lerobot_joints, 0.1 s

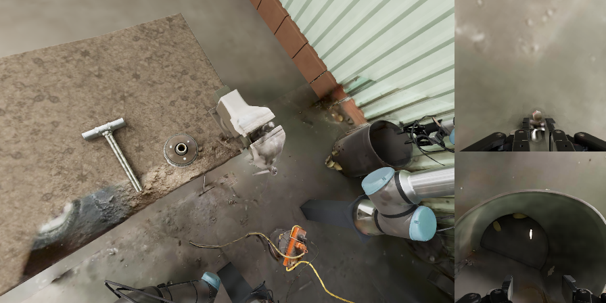R joints 4 -74 123 -140 -90 -7, 166 -773 401, 0 0 -100, 98 19 0, 60. L joints 125 -3 134 -221 -90 95, 140 572 15, 0 0 -100, 87 50 0, 21. Camera 525 341 1128, 4 -32 -95, -51 -82 26
{"right_j1.pos": 3.9, "right_j2.pos": -73.6, "right_j3.pos": 123.3, "right_j4.pos": -139.6, "right_j5.pos": -89.9, "right_j6.pos": -6.8, "right_grip.pos": 68, "left_j1.pos": 125.2, "left_j2.pos": -2.6, "left_j3.pos": 133.6, "left_j4.pos": -220.8, "left_j5.pos": -89.9, "left_j6.pos": 95.4, "left_grip.pos": 24}

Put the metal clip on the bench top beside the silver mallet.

{"right_j1.pos": 3.9, "right_j2.pos": -73.6, "right_j3.pos": 123.3, "right_j4.pos": -139.6, "right_j5.pos": -89.9, "right_j6.pos": -6.8, "right_grip.pos": 69, "left_j1.pos": 124.1, "left_j2.pos": -6.1, "left_j3.pos": 133.1, "left_j4.pos": -216.8, "left_j5.pos": -90.0, "left_j6.pos": 94.2, "left_grip.pos": 0}
